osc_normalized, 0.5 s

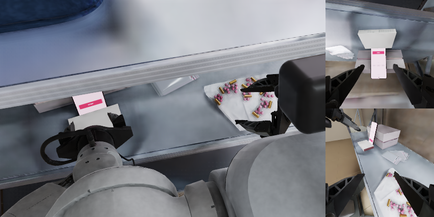R 297 -77 105, 38 73 -57, 89 -46 0, 82. L 314 258 129, 75 8 -65, -11 99 -1, 81. Camera -30 170 947, 39 -7 -92, -19 -98 0

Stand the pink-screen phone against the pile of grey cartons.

[0.000, 0.000, 0.000, 0.000, 0.000, 0.000, -0.99, -0.010, -0.004, 0.000, 0.000, 0.000, 0.000, -1.00]
